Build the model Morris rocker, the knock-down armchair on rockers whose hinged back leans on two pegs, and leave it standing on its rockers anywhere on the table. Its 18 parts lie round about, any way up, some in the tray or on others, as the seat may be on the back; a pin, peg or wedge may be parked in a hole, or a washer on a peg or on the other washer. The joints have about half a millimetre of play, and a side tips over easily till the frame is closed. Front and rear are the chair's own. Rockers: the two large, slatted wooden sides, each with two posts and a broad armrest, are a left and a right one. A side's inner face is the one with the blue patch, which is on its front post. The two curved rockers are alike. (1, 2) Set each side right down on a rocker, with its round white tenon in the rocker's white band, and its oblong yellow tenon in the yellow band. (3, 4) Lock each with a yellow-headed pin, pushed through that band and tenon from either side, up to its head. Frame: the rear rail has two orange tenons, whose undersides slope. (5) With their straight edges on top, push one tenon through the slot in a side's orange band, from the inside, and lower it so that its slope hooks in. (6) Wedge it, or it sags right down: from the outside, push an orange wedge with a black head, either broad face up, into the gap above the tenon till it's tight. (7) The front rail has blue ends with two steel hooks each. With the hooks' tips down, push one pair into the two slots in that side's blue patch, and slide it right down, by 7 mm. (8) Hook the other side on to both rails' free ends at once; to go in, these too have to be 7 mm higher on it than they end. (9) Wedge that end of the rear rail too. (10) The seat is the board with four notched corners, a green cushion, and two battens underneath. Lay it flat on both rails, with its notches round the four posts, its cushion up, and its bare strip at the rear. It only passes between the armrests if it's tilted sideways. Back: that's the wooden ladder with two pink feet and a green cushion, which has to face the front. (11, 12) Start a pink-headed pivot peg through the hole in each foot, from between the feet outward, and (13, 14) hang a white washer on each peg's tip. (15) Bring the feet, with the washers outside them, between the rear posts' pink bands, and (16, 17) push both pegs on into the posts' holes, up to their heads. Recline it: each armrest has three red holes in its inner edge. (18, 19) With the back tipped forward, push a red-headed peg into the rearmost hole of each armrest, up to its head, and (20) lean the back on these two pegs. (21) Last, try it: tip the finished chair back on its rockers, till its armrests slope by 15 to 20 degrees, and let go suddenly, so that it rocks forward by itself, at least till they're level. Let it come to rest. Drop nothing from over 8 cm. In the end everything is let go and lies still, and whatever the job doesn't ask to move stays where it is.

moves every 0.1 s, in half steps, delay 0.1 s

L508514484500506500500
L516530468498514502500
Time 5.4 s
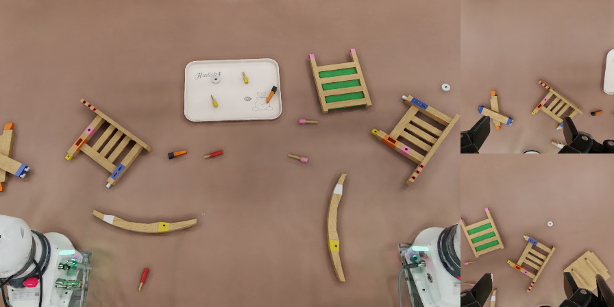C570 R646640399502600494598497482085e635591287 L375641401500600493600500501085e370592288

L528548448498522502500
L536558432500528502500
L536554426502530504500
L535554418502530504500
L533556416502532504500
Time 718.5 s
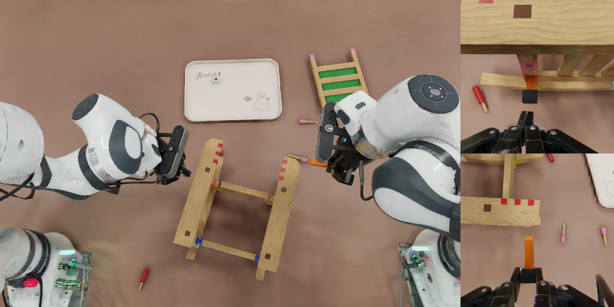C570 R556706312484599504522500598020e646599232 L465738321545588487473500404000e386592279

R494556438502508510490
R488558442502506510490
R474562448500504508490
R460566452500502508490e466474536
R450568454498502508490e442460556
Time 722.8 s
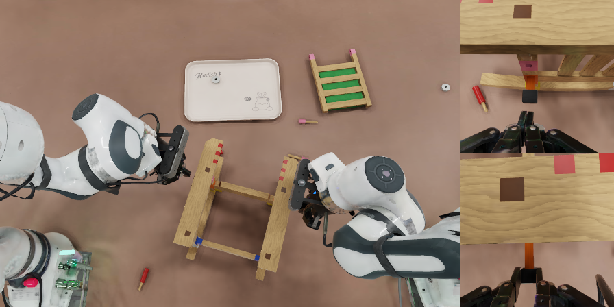C570 R544740298479598505528501596020e621591257 L465738321545588487473500404000e386592279

R504498500
R504498498
hold
hold
hold
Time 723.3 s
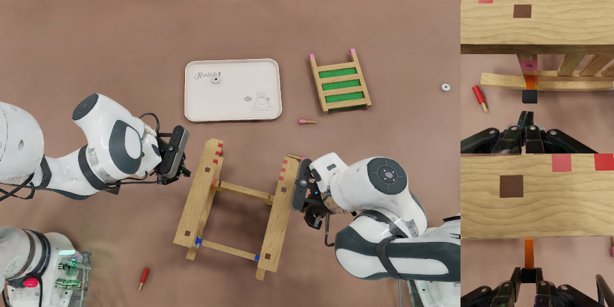C570 R544739298479597507527500596020e622591256 L465738321545588487473500404000e386592279

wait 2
R498502500 L504500498
R496504502 L506502498
R492504502 L508502498500500498500
R490504504 L512504498
R488504506 L512504498500500496500
R486504506 L514506500
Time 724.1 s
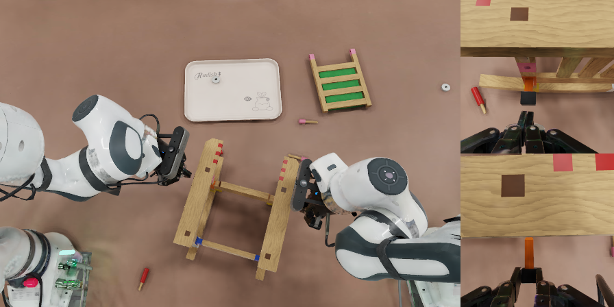C570 R544739298479597507527499596020e622591256 L466738320546588487473500404000e386592279

R486504506 L512506502
R484504508 L510506504
R484506508 L510506504
R482506508 L510506504
R482508506 L510504504
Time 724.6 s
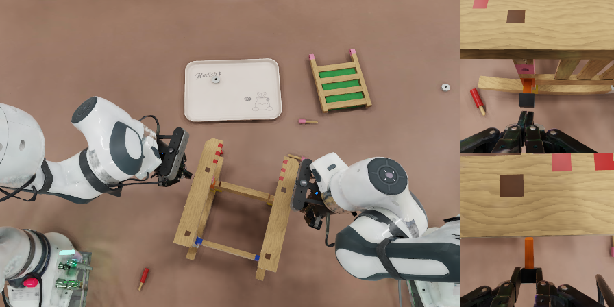C570 R545739299479597507528499596020e622591256 L466738319547588487473500404000e387592279

R480508504 L510504504
R478508504e476502516 L508502504
R478506502e476502514 L506502502
R478504504
R478500504
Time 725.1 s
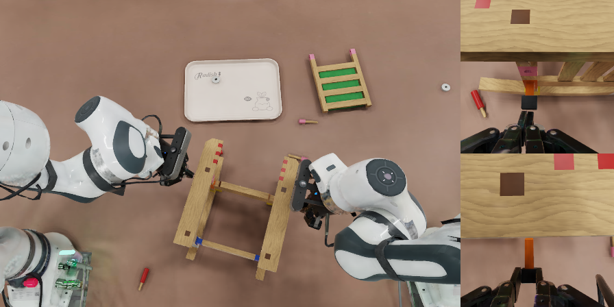C570 R544740299479598507527498596020e621591256 L467739320546588487473500404000e388592280

R478498502
R478496502
R480496504
R480496504
R482498506
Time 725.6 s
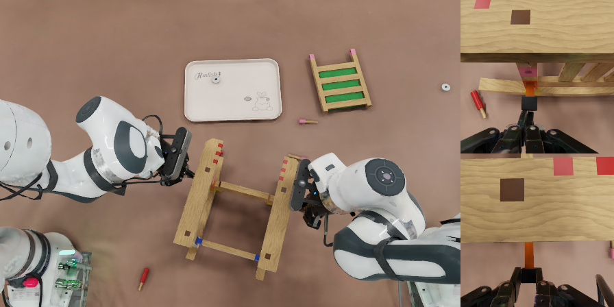C570 R544739299479597508527498596020e621591255 L468739320546588487473500404000e388592280

R482500506
R482502506
R482504506
R482506504
R480506502
R478506500
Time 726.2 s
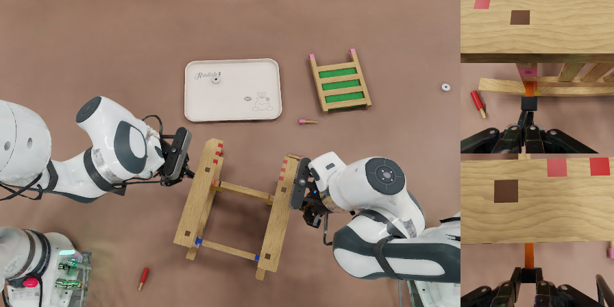C570 R544739300479597508528498596020e621591255 L468739320546588487473500404000e388592280

R478506498
R478504498
R476504498
R476502500
R476500500e484502506
R476500502e482502506
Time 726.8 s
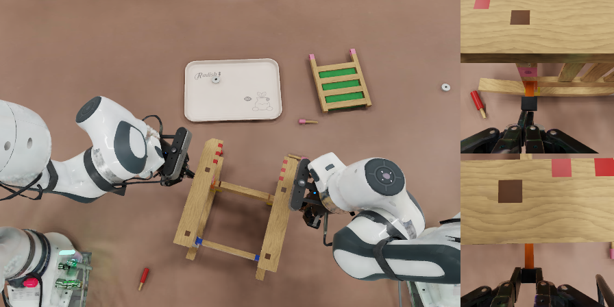C570 R544739299479597508527498596020e621591255 L468739320546588487473500404000e388592280

R478500502
R478498504
R476498504
R476498504
R476500504
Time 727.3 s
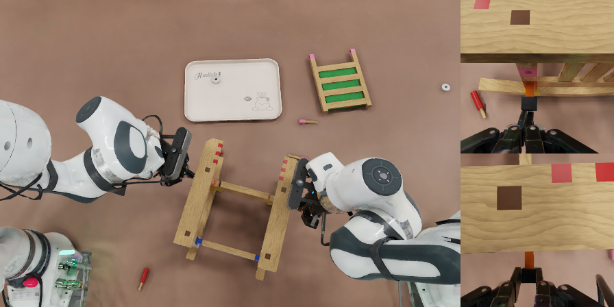C570 R542739300479598508528498596020e619591255 L468739320546588487473500404000e388592280

R480502502
R482502502
R484502500
R484502500
R484502500
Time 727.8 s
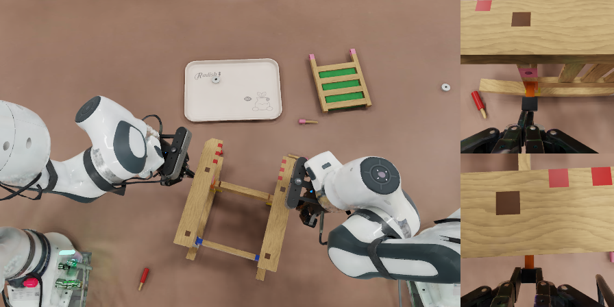C570 R542739300479598508529499596020e619591255 L467739320547588487473500404000e388592280

R484502500
R484502500
R486504500
R488504498
R488504496
R490502496
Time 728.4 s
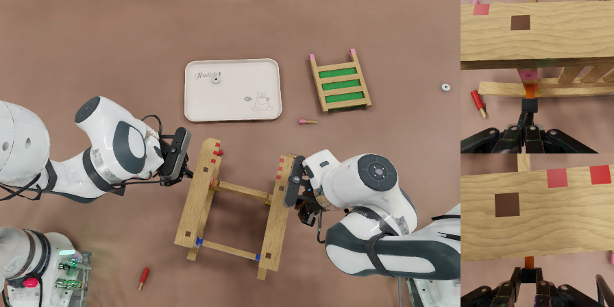C570 R541739300479598506528500596020e618591256 L467739320547588487473500404000e388592280

R492500498
R494500496
R494500496
R494500498
R496500498
R496500498
R496500498
R496500498
R496500498
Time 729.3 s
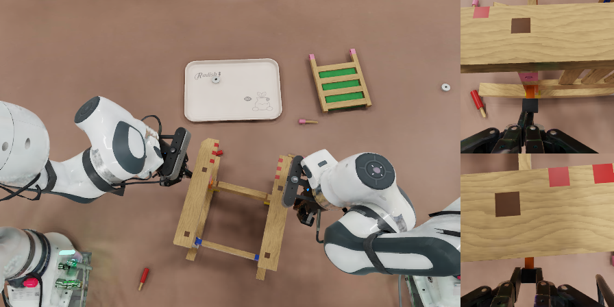C570 R540740300479598506528500596020e618591257 L467739320547588487473500404000e388592280

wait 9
R502500498
R504500498
R506500498
R510500498
R510500498
R510500498
R510500496
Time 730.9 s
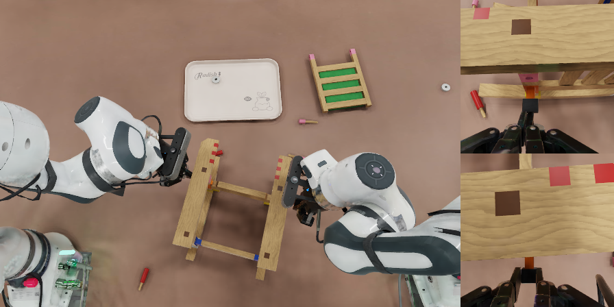C570 R540740300479598506527500596020e618591258 L467739320547588487473500404000e388592280

R510500496
R510500496
R510500498
R512500502
R512502504
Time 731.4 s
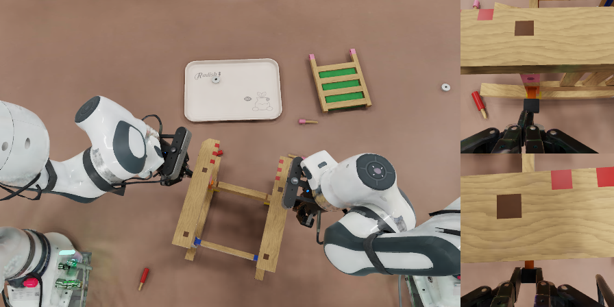C570 R540739299478597505527501596020e618591258 L468739320547587487473500404000e388592280

R512502504
R512502506
R510500506
R506498504
R504498504
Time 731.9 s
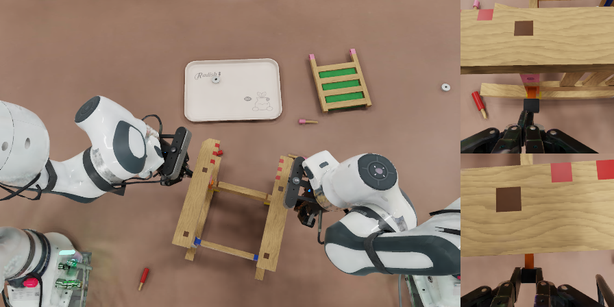C570 R541740300479598505528501596020e618591258 L468739320547587487473500404000e388592280

R504498504
R504498504
R504498504
R502496502
R502496502
R502496502
R502496502
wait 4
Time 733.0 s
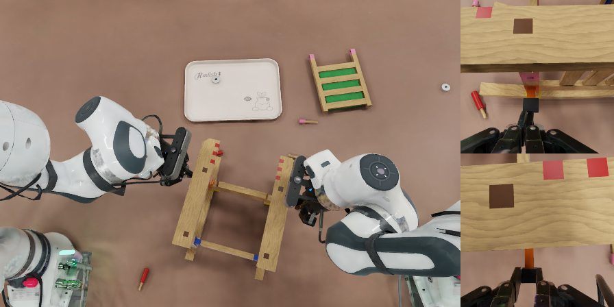C570 R541739301479597507528500596020e618591257 L467739320547588487473500404000e388592280

R500502496
R500502494
R498502496
R498500496
hold
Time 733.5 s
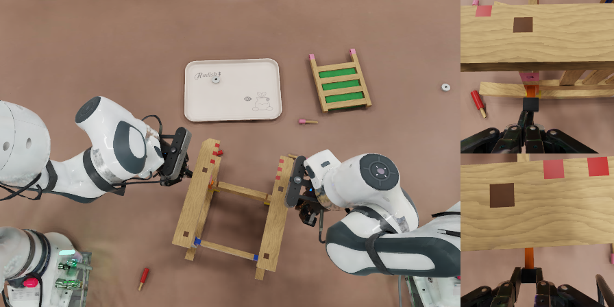C570 R542740300479598506528500596020e618591256 L467739320547588487473500404000e388592280

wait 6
R498498498500498500490
R498498498500496500490
R496496498
R496498500
R496498502
R494500502
R494502502
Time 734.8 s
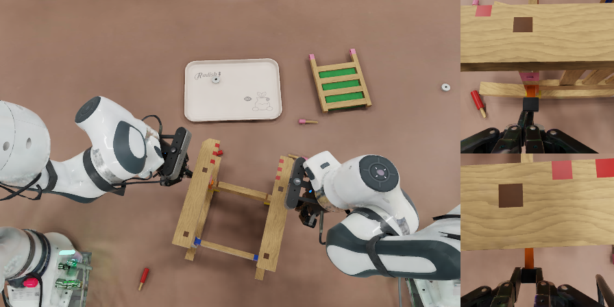C570 R541739299479598506526500596020e619591255 L467739320547588487473500404000e388592280

R494502502
R494504500
R494502500
R494502500
R492500502
R492498502e494502492
R494498502e496502490
R496496506
R498496512
R498496514
R498498514
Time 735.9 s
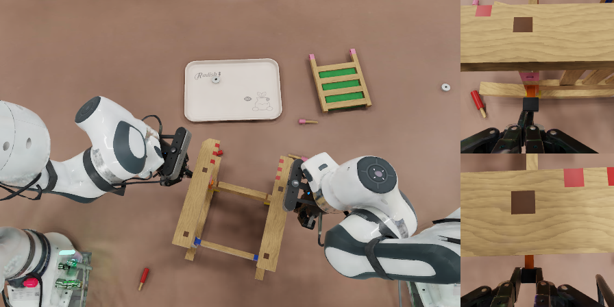C570 R540739299479598506526500597020e619592254 L467739320547588487473500404000e388592280

R498500512
R498502510
R498504510
R496506508
R496506506
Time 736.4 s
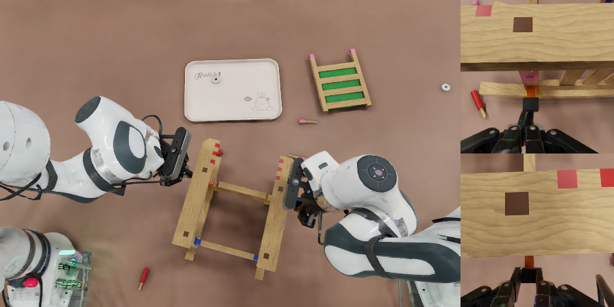C570 R541739300479598506526499597020e618592254 L467739320547588487473500404000e388592280

R494506502
R494506500
R492504500
R492502502
R492500502
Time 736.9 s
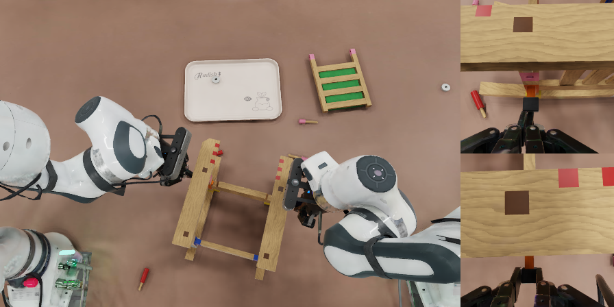C570 R540739299479598506526499597020e618592254 L467739320547588487473500404000e388592280

R492500504e494502498
R492500504e492502496
R492498504
R492496508
R490496508
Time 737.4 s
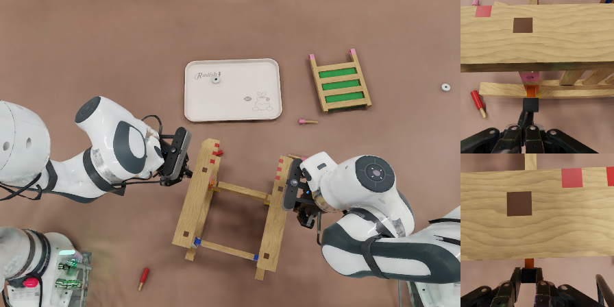C570 R540740299480598506526500597020e617592254 L467739320547588487473500404000e388592280

R490496510
R488496510
R486496510
R486496510
R486496510
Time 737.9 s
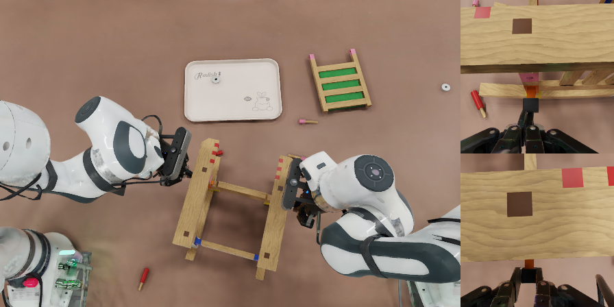C570 R540740299480598506526500597020e617592254 L467739320547588487473500404000e388592280

R486496508
R486496508
R486496508
R486496508
R486496506
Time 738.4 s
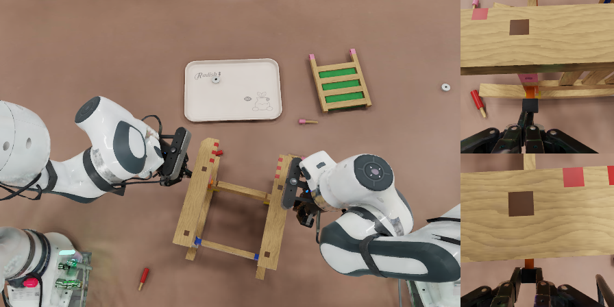C570 R540740300480598506526500596020e617592254 L467739320546588487473500404000e388592280

R488496504
R488496500 L504498500
R488496498 L504498500
R488498498 L504498502
R490498498 L504498502
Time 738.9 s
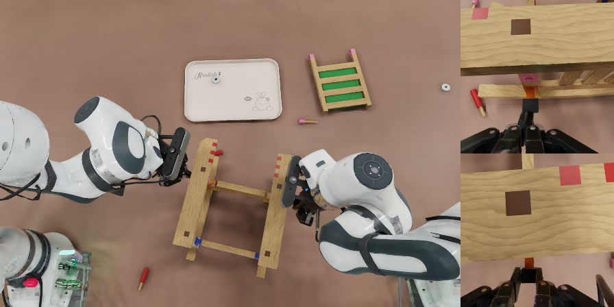C570 R540739301480598506526499597020e616592254 L467739320546588487473500404000e388592280

R490498498 L504498500
R492498498 L504498500
R492498498 L504498500
R492500498 L504498500
R492500498 L504498500
R492500498 L504498500
R494500498 L504498500
R494500498 L504498500
R494500498 L504498500
R494500498 L504498500
R494500498 L504498500
R494500498 L504498500
R494500498 L504498500
R498500498 L504498500
R502500498 L504498500
R506500498500500500490 L504498500
R510500498 L504498500
R510500498 L504498500
R510500498 L504498500
R510500498 L504498500
R510500498 L504498500
R510500498
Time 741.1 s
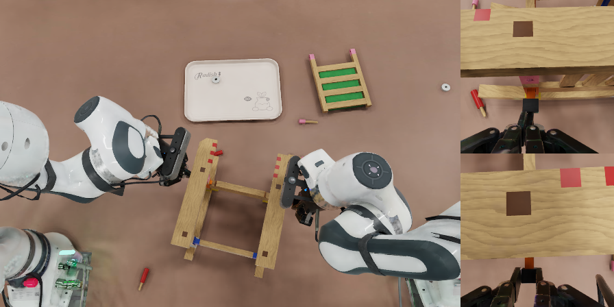C570 R539739301480598506525499597020e616592254 L467739320546588487472500404000e388592280

R510500498
R508500498
R508502500
R508502500
R508502500
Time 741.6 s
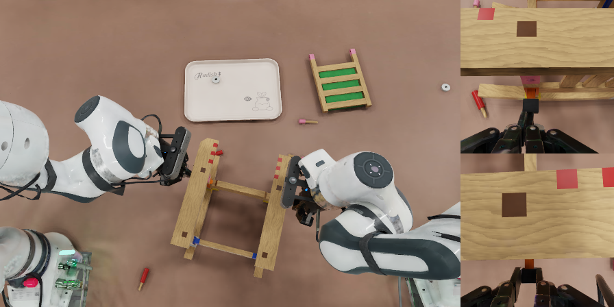C570 R539739300479598505525500597020e617592254 L467739320547587487473500404000e388592280

R508502500
R508500502
R506500502
R506500502
R506500502
R506500502
R506500502 L498504500
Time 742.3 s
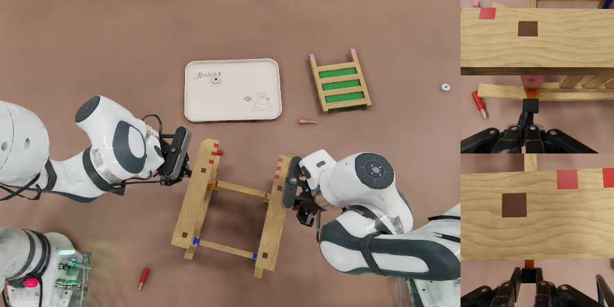C570 R540739300479598506525500597020e617592254 L468738320547587487473500404000e388592280

R506502502 L498504500
R504502502 L496504500
R504502500 L496504500
L496504500
R504504498 L494504500
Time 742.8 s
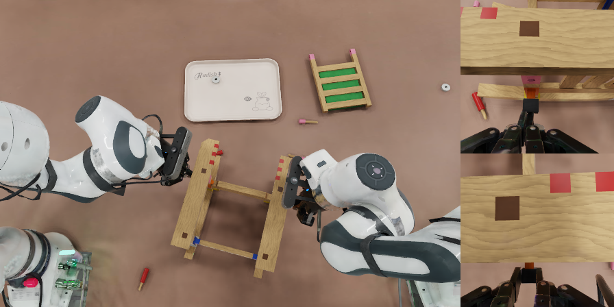C570 R540739301479598507525499597020e617592253 L468738320547587487472500404000e388592280

R504504498 L494504500
R504504498 L494504500
R504504498 L494504500
R504504498 L494504500
L494504500
L494504500
L494504500
L494504500
L494504500
L496504500
L496504502
R496498500 L496502502
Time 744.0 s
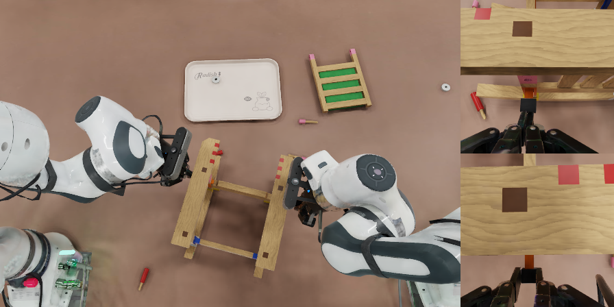C570 R541739300480598507525499597020e617592253 L468738320547587486472500404000e388592280

R496498500 L496502504
R496498500 L496502504
R496498500 L498502504
R496498500 L498502504
R496498500
R496498500
R496498500
R496500500
R496500502
R498500502
R498502502
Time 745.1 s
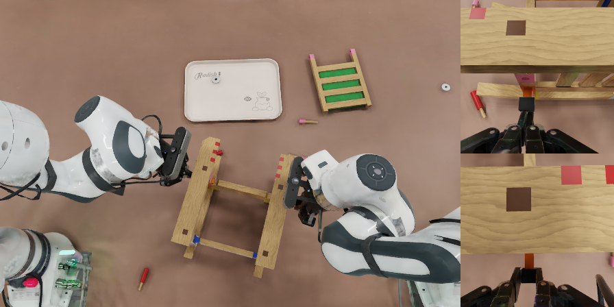C570 R541739301480598507526499597020e617592253 L467739320547587486473500404000e388592280

hold
R500504502
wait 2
R498504500
R498504498
R498504498e496500504
R498504498
R498504498
R498502498
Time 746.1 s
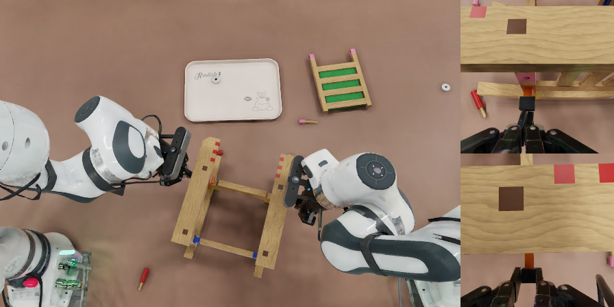C570 R541740301480598507526498597020e617592253 L467739320547588487473500404000e388592280

R496502498
R498502498
R498502498
hold
hold
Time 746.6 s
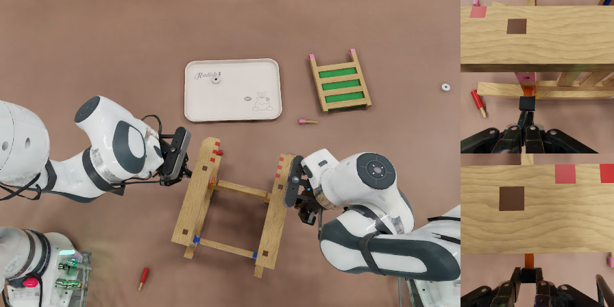C570 R541740301480598507525499597020e617592253 L467739320546588487473500404000e388592280

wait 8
R498500498
hold
R496500498
hold
R496500500
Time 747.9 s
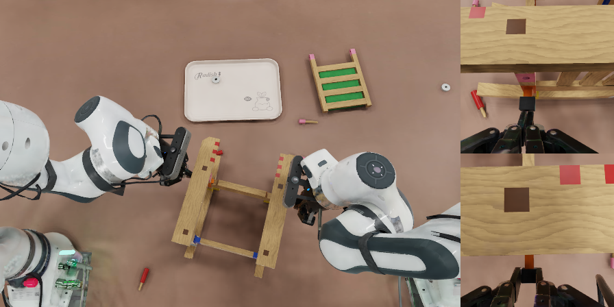C570 R541740301479598506525499597020e616592254 L467739320546588487473500404000e388592280

R496500502
R494500502
R494500502
R494500504
R494500504
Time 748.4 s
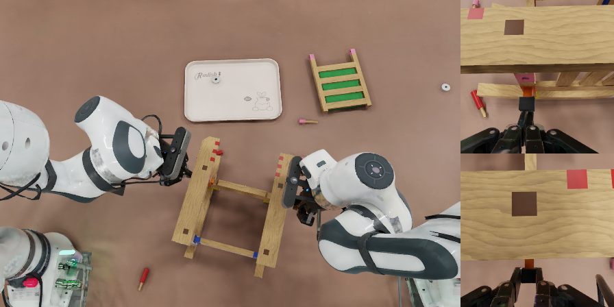C570 R540740301479598506525499597020e616592254 L467739320547588487473500404000e388592280

R492498504e494502494
R492498504e494502494
R490498502
R490496502
R490496502
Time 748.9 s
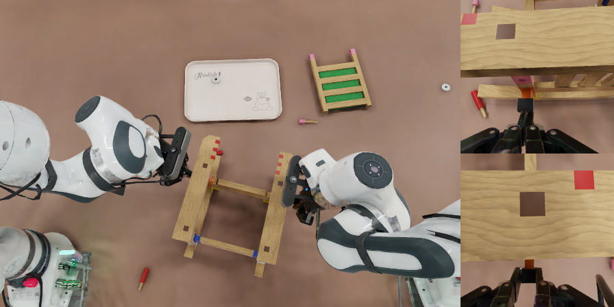C570 R540740301480598506525499597020e615592254 L467739320547588487473500404000e388592280

R490496502
R490496502
R490496500
R490496500
R490494500
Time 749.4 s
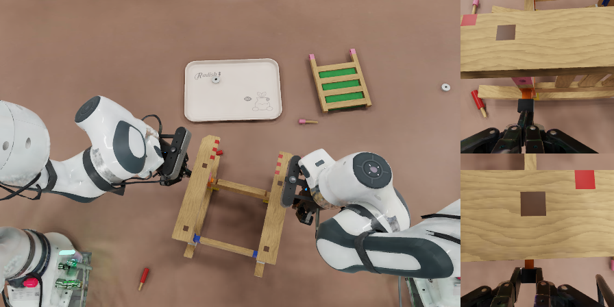C570 R539740301480598506525499597020e615592254 L467739321546588487473500404000e388592280

R490494500
R490494500
R490494500
R492496502
R492496502
R494496502 L502498496
R494496502 L502498496
R494496502 L502498496
R494496504 L502498496
R494496504 L502498496
R494496504 L502498496
R494496504 L502498496
R494496504 L502498496
R494496504 L502498496
R494496504 L502498496
R494496504 L502498496
R496494504 L502498496
R496494504
R498494504
R500494504
R500492502
R502492502
R502492502
R502492502
R502492502
